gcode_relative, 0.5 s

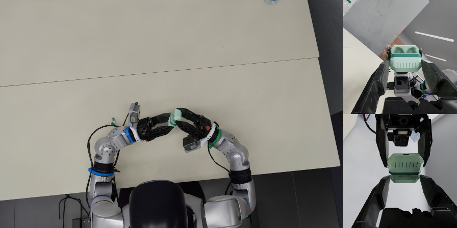R 271 -68 203, 48 79 38, -73 12 67, 52. L 259 -42 186, 13 -94 33, -71 14 69, 53. Camera 91 -23 1089, 21 -3 -98, -11 -99 0

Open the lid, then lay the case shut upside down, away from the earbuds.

T1 G91 G1 X-0.7 Y-1.0 Z-0.3 A10.5 B-1.1 C-9.7 S29.7
T2 G91 G1 X-2.8 Y-3.4 Z-3.1 A-8.4 B1.9 C8.0 S30.1
